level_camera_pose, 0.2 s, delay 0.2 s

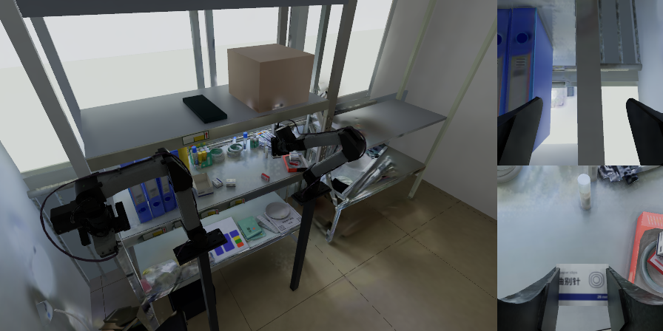R 155 777 1224, -29 49 82, 95 6 30, 44. L -499 668 620, -27 87 40, -85 -2 -52, 87. Camera 901, 0 58 82, 100 0 0
R539694556471549582595506530044 L375667405473587540415498448087

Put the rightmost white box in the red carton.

R554696560473545585595502530033
